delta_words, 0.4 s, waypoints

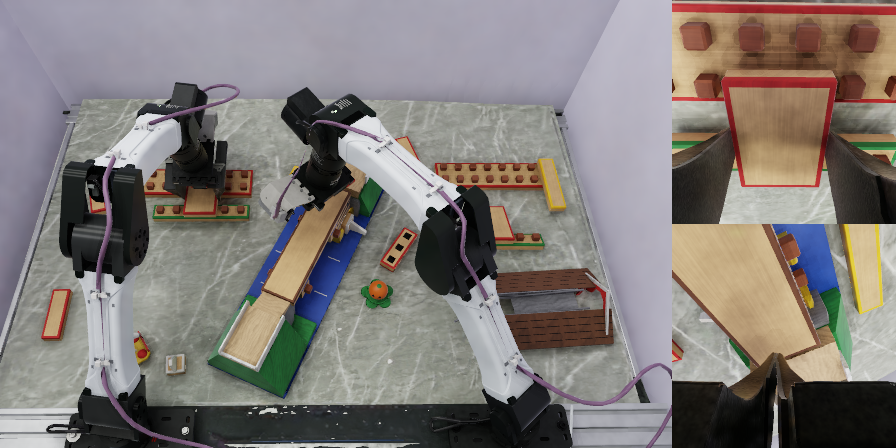R 10 852 593, -17 98 7, -68 -17 71, 0. L -243 934 645, 2 96 28, 100 -2 1, 64. Camera 974, 3 85 52, 100 -3 0

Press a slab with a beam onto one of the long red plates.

R right 0 L down 6 away 1 tipaway 0 close 40
